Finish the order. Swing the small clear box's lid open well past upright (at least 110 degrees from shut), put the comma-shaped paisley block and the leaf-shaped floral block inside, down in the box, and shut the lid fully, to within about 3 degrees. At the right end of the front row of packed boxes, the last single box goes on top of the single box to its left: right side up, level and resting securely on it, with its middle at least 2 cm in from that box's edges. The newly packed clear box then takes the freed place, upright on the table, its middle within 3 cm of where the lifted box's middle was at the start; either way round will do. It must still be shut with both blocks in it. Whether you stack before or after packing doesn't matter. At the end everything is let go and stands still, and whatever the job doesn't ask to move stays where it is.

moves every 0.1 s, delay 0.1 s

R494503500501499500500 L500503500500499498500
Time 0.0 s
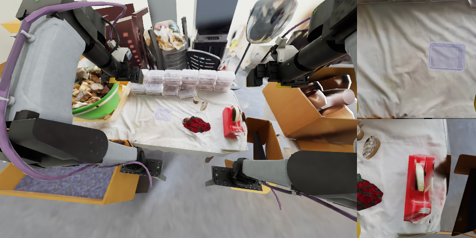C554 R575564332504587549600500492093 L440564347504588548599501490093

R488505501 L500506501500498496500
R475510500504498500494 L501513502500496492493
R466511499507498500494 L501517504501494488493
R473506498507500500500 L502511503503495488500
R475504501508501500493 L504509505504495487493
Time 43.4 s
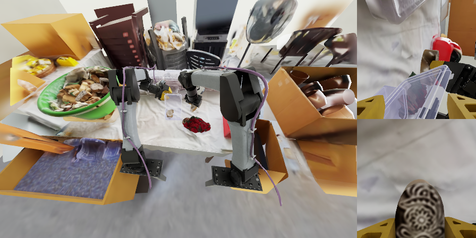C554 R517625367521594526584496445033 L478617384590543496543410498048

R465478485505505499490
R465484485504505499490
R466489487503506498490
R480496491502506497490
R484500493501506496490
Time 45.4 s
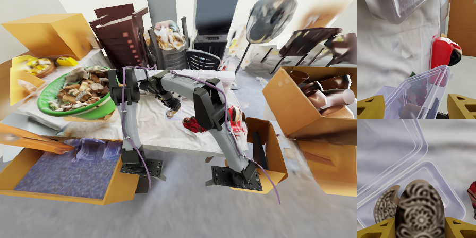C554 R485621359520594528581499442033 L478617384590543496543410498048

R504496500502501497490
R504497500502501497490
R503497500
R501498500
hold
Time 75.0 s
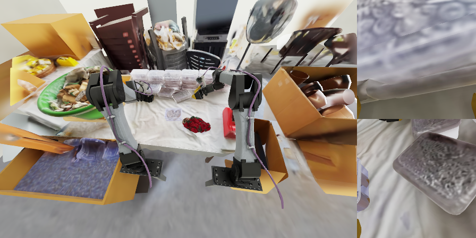C554 R518623392412547511528532590092 L427635411514557581593522469089

R488490517510496504500
R488490517510496504500
R488492515509496504500
R488492515509496504500
R488493513509496504500
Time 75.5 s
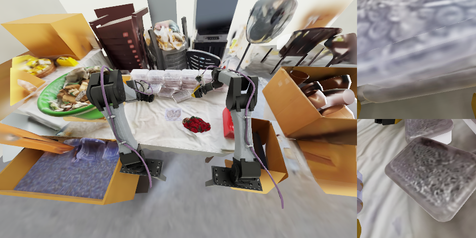C554 R518623396412547511528532591092 L428635411514557581593521469089

R489493509509497504500
R489492508510497504500
R489491508510496504500
R489488509511496504500
R490487509511496504500
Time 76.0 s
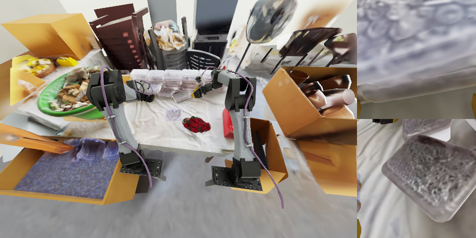C554 R517624397412547511528533590092 L428635411514557581593521469089

R493491506509497503500
R496495504505498503500
R499497502503499502500
hold
hold
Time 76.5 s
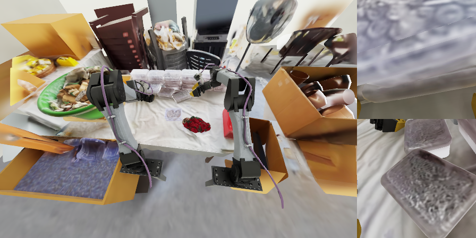C554 R515621399411543512525525593092 L428635411514557581593521469089

hold
hold
R501502499
R501502499
R501502499
R500502499
hold
R500502499
R501502499
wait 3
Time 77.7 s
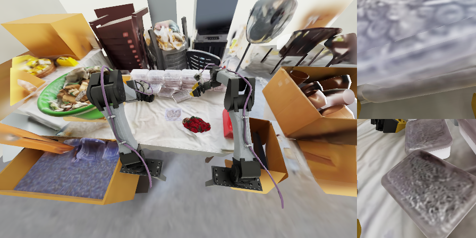C554 R515622399410543512525525594092 L428635411514557581593521469089

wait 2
R497500502500501500500
R495500504500503500500
R491499509500506500500
R486495513501508500500
R483486519504509499500
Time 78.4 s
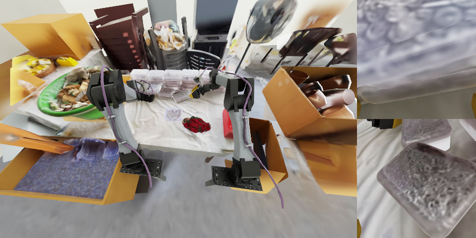C554 R514627398411543512527531591092 L428635411514557581593521469089

R482477523507509499500
R484470526509510499500
R485468527509510499500
R486470527509510499500
R486472526509510499500
